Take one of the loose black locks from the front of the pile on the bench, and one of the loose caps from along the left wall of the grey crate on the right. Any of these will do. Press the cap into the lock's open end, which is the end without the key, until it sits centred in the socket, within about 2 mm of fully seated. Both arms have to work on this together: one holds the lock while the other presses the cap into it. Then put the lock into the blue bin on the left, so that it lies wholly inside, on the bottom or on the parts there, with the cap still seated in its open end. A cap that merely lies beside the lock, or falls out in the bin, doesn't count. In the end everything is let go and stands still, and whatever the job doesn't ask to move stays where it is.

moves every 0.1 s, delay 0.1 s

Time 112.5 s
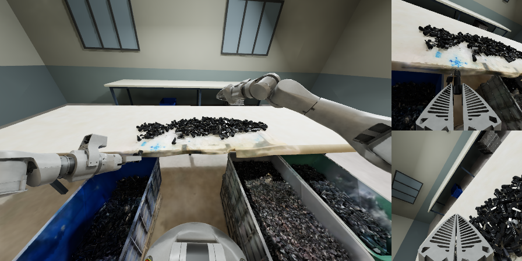C531 R537545438465535587558581490000e613546298 L432600347530563572593465491023e387566213 E500530

hold
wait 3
L496505503499499499490e499499501
L488521509497495496490e499500502
L477545514493489493490e500502504
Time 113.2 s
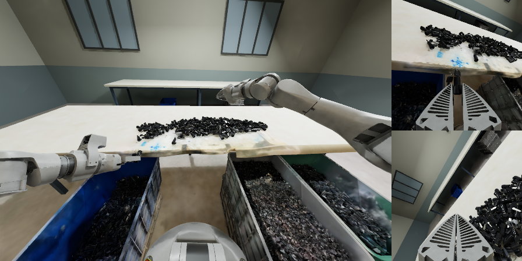C531 R537545438465535587558581490000e613546298 L430602348529564571593465494023e387566213 E500530

L466571514490484492490e500504504
L456597507487481493490e501506504
L451620491485480496490e502507503
L449634471484481500490e504508502
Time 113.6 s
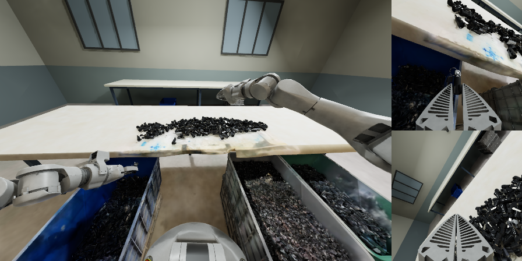C531 R537545438465535587558581490000e613546298 L413641351517574565588458524023e388569214 E500530

L452638450484484504490e505509500
L458631432484489508490e506509499
L467614423486494510490e506508498
L476591425488498509490e506507497
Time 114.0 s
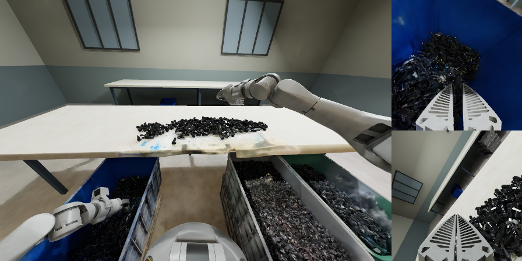C531 R537544438465535587558581490000e613546298 L396693327499587549586475545022e390572215 E500530

L483566437491500507490e505505497
L490538461495500505490e503503498
L497515484e501501499
L499503497
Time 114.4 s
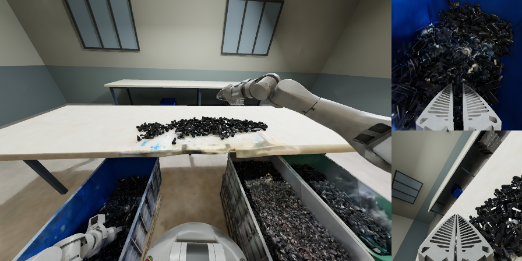C531 R537544438465535587558581490000e613546298 L392711310493591542587486546022e391574214 E500530

hold
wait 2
L501502499
L501503499
L500502500
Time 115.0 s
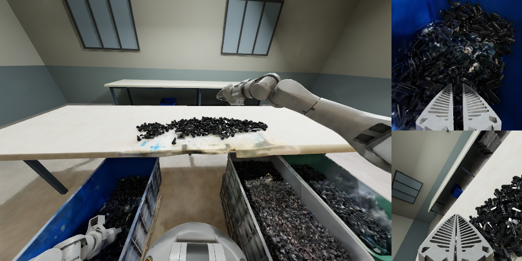C531 R537544438465535587558581490000e613546298 L391712309493591541587486546022e391574214 E500530

L500502502
L501503502
L501502502
L501502501
